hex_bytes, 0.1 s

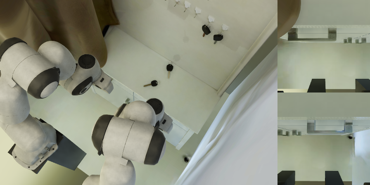R 61 1586 338, 0 100 1, 82 0 -57, 77. L -209 1585 524, 1 100 1, 83 0 -56, 76. Camera 1781, 0 96 29, 100 0 0

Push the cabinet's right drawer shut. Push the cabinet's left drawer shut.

7FB8057FA7F37F87FD0007F87FF7FF7FD7F5801001
